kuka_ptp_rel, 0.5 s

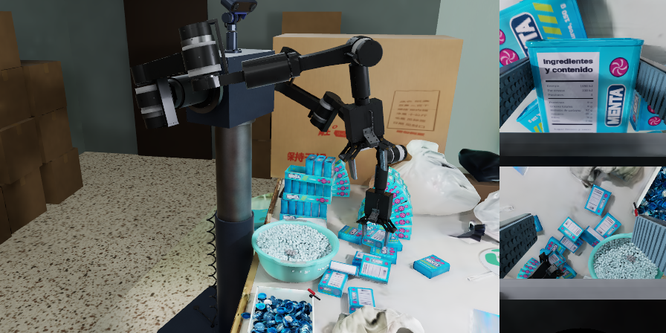R joints 14 77 -49 101 89 83, 600 -144 463, 14 16 -98, -71 -67 -21, 82. L joints 27 80 -37 102 -65 -111, 551 232 49, 2 -2 -100, -99 13 -2, 80. Torso joints 367. Base. Camera 890 -1252 884, -49 80 -34, 85 52 0

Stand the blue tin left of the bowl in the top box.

R: GRIP(84.4)
L: PTP_REL {A1 -1.29, A2 -2.10, A3 -3.72, A4 0.01, A5 -1.50, A6 -1.30}
L: GRIP(38.4)
SET_base({forward 0.0, left 0.0, turn_left -0.04})
